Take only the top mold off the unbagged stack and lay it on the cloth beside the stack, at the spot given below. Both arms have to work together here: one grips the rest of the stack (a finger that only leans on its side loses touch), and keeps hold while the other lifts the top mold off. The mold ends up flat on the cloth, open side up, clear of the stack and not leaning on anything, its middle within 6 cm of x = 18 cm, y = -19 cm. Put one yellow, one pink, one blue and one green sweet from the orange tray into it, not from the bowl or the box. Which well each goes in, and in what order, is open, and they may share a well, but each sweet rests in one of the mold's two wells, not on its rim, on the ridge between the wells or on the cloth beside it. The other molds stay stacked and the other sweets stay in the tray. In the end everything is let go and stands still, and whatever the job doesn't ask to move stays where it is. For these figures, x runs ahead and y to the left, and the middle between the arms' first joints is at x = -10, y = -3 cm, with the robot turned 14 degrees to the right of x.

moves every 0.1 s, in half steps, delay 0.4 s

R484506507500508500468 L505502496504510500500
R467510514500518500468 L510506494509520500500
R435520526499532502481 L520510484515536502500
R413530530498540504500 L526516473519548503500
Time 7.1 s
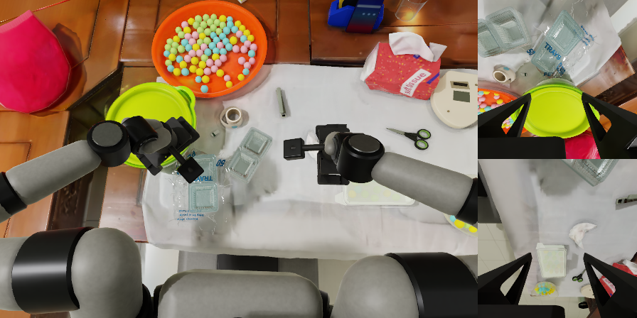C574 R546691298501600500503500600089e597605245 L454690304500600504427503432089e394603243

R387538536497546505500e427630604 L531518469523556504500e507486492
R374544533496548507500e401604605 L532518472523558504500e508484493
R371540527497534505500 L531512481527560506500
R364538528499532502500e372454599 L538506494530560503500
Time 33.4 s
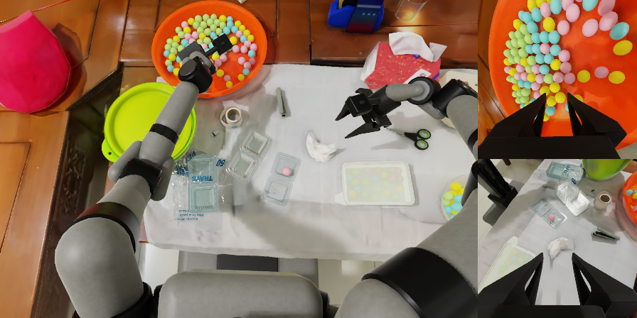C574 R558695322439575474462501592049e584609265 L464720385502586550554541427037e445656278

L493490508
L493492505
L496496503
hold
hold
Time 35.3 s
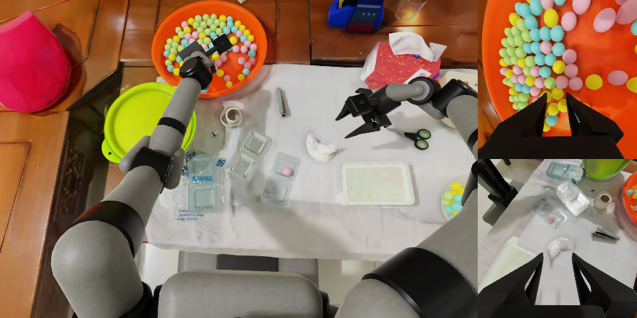C574 R558695322439575474462501592049e584609265 L463723389501586552554543428033e452651283

L505502503
L504500502
L504500502
L504500500
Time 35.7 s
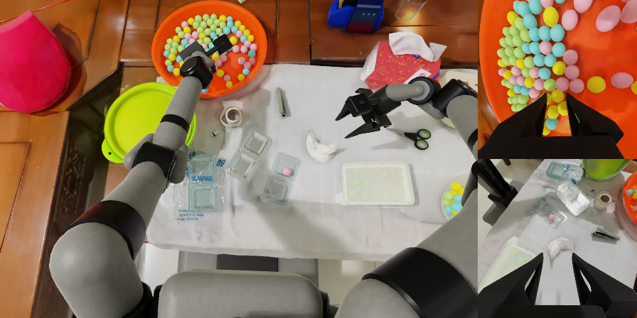C574 R558695322439575474462501592049e584609265 L463724390501586552554543428033e455649284

hold
hold
L503502499
hold
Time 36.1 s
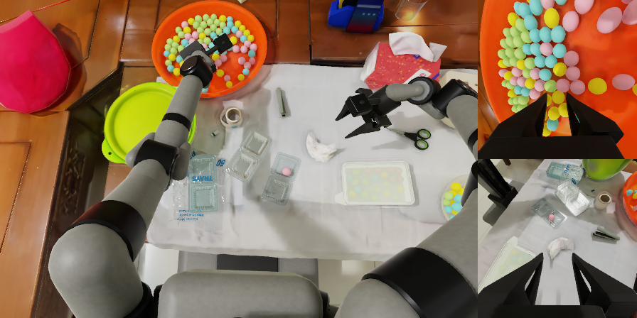C574 R558695322439575474462501592049e584609265 L463725391501586552554543428033e456648285

hold
L501502498
L501504498
L501506498
L502506496
L504502497
L501502498
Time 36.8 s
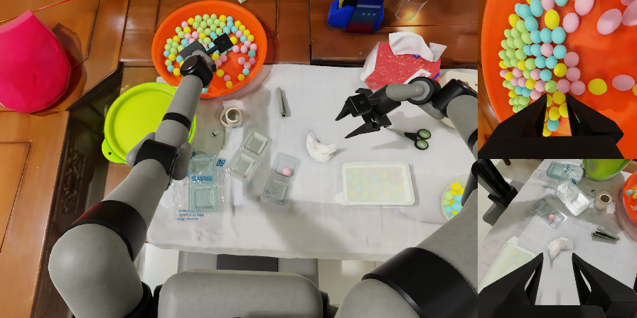C574 R558695322439575474462501592049e584609265 L463724391501585552554544428033e456648285

hold
L499504497
L498504499
L499506497
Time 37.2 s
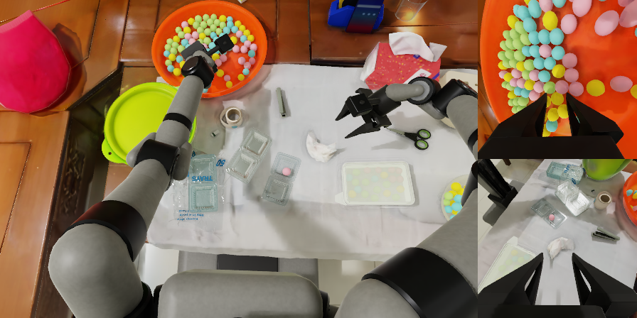C574 R558695322439575474462501592049e584609265 L464724391501585552553544428033e456648285

L496502498
hold
hold
hold
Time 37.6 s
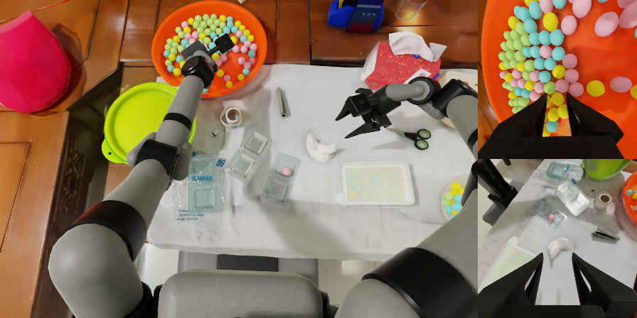C574 R558695322439575474462501592049e584609265 L464725391501585552554544428033e456648285

hold
L501502498498502499477
L501502498498502499477
L500500500500500500488
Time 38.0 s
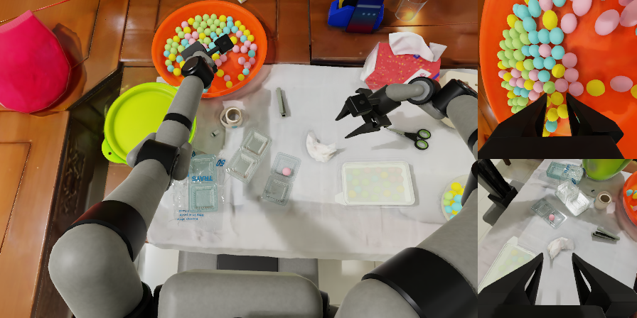C574 R558695322439575474462501592049e584609265 L464725391501585552554544428033e456648285

L502498501500500500491
L502498501500500500491
L502498501500500500491
L498502499
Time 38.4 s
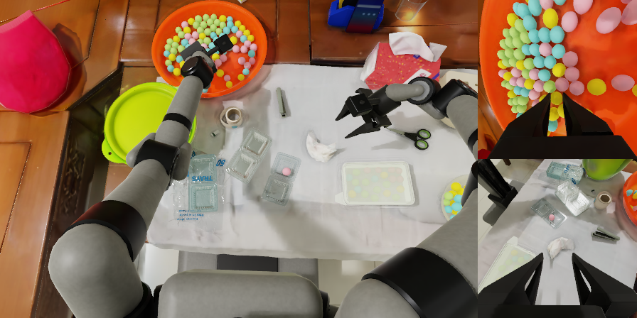C574 R558695322439575474462501592049e584609265 L463725391500585552554544428021e456648285

L496502498498500499490
L496500498
L499496497
L497494496
L498494495
L493494492
L494494490
L494490490
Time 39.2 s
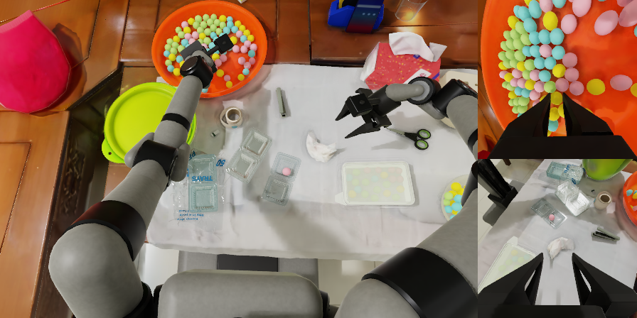C574 R558695322439575474462501592049e584609265 L464724391501585552553544427021e455649285

L496486491
L497480489
L496478486
L499470481497502501490
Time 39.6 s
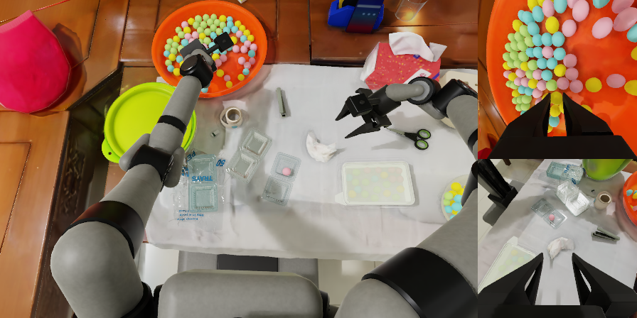C574 R558695322439575474462501592049e584609265 L464721390501585552553544428021e451651282

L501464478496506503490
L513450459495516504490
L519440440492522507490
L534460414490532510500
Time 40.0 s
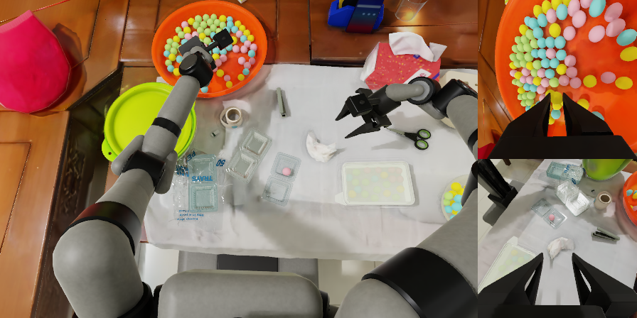C574 R558695322439575474462501592049e584609265 L464716389502585552553544427021e446653280

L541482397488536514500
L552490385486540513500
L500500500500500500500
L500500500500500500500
